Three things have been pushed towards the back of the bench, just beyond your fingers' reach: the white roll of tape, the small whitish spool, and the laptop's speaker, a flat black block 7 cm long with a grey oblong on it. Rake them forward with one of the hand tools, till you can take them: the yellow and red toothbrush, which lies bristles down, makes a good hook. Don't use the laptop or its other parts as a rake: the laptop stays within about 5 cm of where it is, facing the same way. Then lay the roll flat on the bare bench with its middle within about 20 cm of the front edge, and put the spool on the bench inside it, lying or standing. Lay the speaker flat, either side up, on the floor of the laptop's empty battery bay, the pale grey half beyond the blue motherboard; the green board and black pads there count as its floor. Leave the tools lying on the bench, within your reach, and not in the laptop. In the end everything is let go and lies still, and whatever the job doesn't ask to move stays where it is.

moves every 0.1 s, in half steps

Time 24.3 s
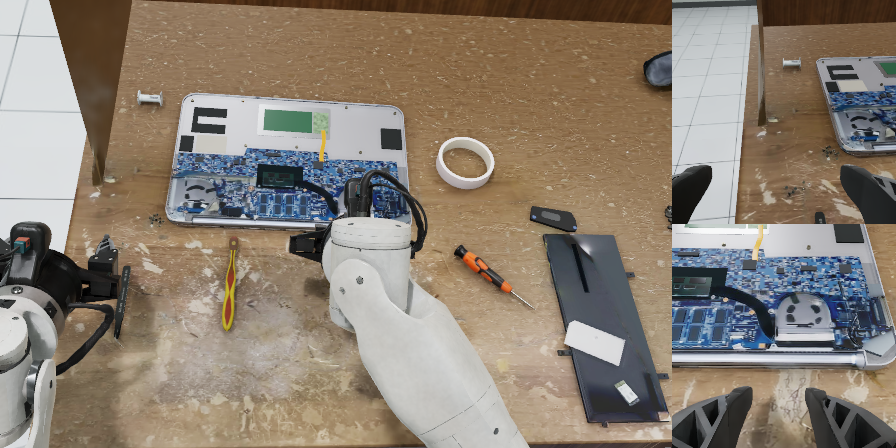C556 R524701375498575566600501502034e570674273 L444684359502550586600502497072e444679230

R564496544e552466541 L508486503478498500500
R562496545496502498500e562460543 L508490501476498500492e314444573
R564494546 L509502493468498503492e325432590
R558494545496500498500 L511510487460496504500e361432601
R562498543 L528528477468496505493e406448573
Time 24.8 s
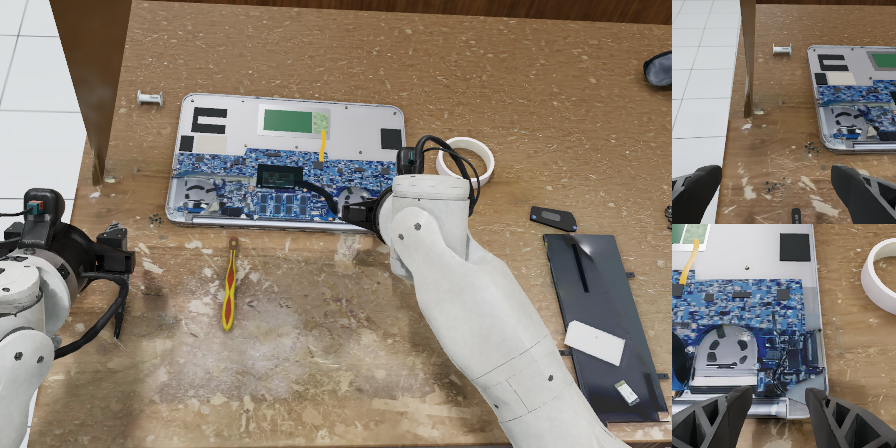C556 R541701387499579562600500502034e582666283 L449681360503563578600498498060e421672243

R562494545496502500500e545454534 L543542470481494508494e444464541
R564496542496504498500e547448536 L556544473497496506500e481488512
R541494528 L541524484
R535496527498500500500 L535518487504500500495
R543498536494500503500 L549526484508498499495e501502494
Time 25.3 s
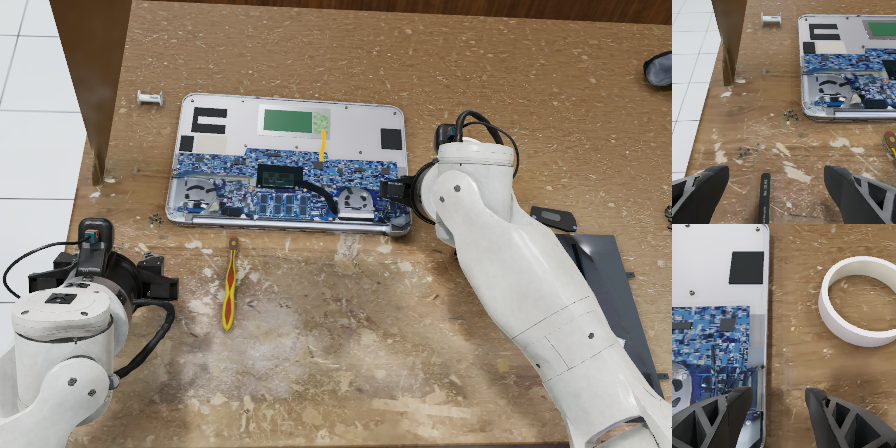C556 R553701395499581559600501501034e589657289 L460689355498564577600500502053e416669247

R566496544496502498500e527448534 L566540474508500499500e507506493
R539496527e528454524 L533522487
R543496526498502496500 L535526485504500500494
R543498534496500500500 L547530484508498499494
R562496543496502498500 L564544474506500499500
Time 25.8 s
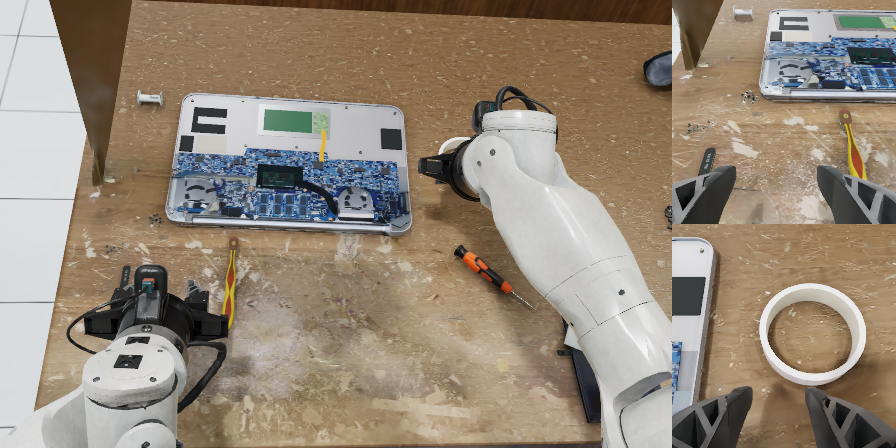C556 R566701404499582557600501500034e593648295 L473696350498558581600500503046e419671246

R540496524e510460523 L537526487
R532500521e510462521 L531524487
R534506525498500498500 L533520489504498500500
R540506524 L539522486
R530504521 L529520487
